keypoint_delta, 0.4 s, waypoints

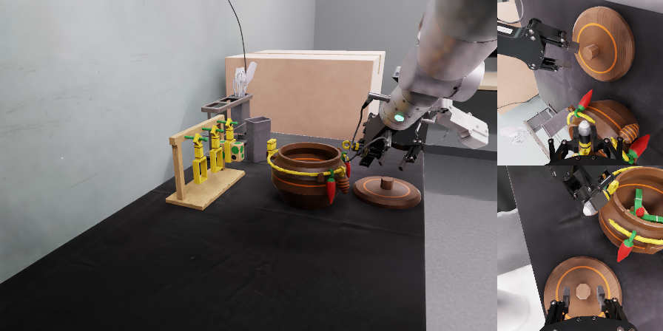R 319 285 743, -50 70 -51, -72 0 70, 39. L 225 227 669, -9 66 75, -21 72 -66, 17. Camera 364, -1 37 93, 100 2 0

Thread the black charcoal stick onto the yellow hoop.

R500500500503500496497500503 L517536494511475523507498498
